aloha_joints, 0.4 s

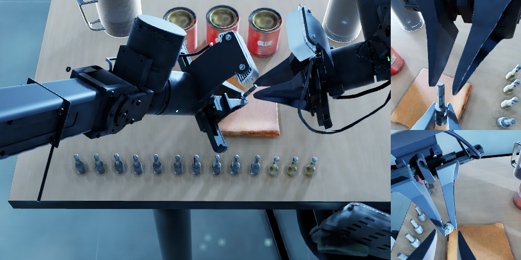R joints 6 126 94 -42 -69 -67, 427 -89 103, -5 93 -36, 99 -1 -14, 20. L joints -34 120 80 1 25 29, 420 -54 83, 36 -74 -56, -92 -36 -12, 12. Camera -6 -11 698, 52 2 -86, 3 -100 0
[-0.590, 2.092, 1.402, 0.022, 0.435, 0.500, 0.14, 0.110, 2.205, 1.641, -0.741, -1.198, -1.176, 0.24]

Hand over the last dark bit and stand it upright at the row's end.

[-0.591, 2.093, 1.405, 0.017, 0.433, 0.501, 0.00, 0.134, 2.193, 1.613, -0.655, -1.179, -1.104, 0.00]
